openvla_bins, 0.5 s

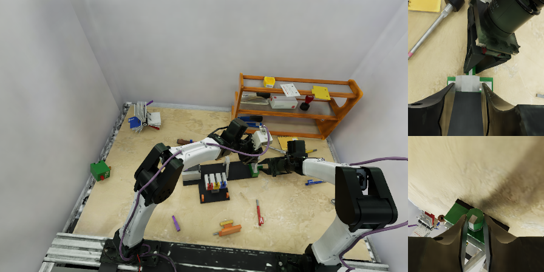R 266 138 905, -31 14 94, 9 99 -11, 21. L 217 86 832, 85 23 48, 13 79 -60, 34. Camera 819, 2 -62 -79

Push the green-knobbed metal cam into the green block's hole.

128 128 128 128 128 128 13 129 127 127 128 130 127 158
